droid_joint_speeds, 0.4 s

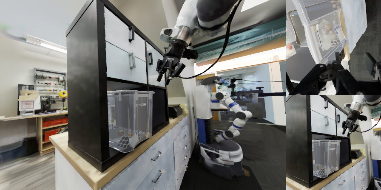R joints 13 -13 -10 -118 -4 133 -72, 603 21 322, 47 2 -89, -86 25 -45, 46. Camera 442 428 243, 57 -82 4, -82 -57 -6

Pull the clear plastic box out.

[-0.01, 0.35, -0.03, 0.40, 0.10, -0.06, -0.37, 0.48]
